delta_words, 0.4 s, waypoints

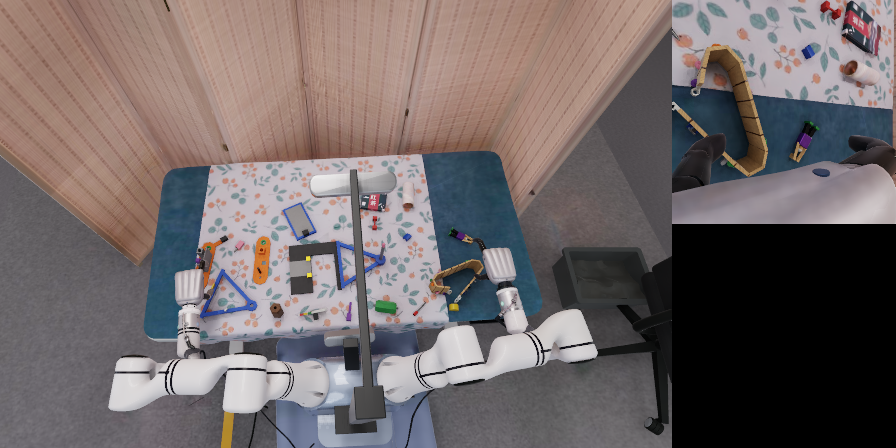R 425 1170 480, -40 79 46, -7 -53 85, 102, tips -12 71 143, -18 159 148, -26 82 95, -39 82 75, -56 86 66. L -427 1179 423, 40 77 50, -15 -48 86, 71, tips 21 81 130, 36 147 142, 39 81 90, 54 82 79, 65 87 60. Camera 1359, -2 89 46, 100 2 0

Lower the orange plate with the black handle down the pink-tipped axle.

L left 9 down 8 away 14 tipnear 4 tipleft 5 close 37t496509490i502484499
